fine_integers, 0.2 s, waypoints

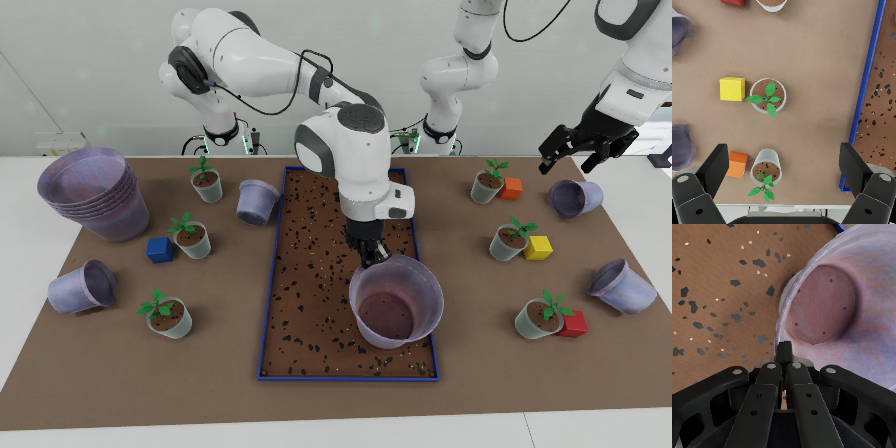R 657 51 171, 16 10 -98, 81 56 19, 2. L 553 437 340, -1 -3 -100, 3 -100 3, 88. Camera 1003 -44 802, -58 4 -81, 4 100 2
65672,5059,17117,14116,26849,2536,217,55333,43711,33972,31068,527,-175,8760

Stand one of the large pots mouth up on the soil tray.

65594,4827,17128,14142,26833,2477,0,55335,43714,33975,31067,529,-173,8760
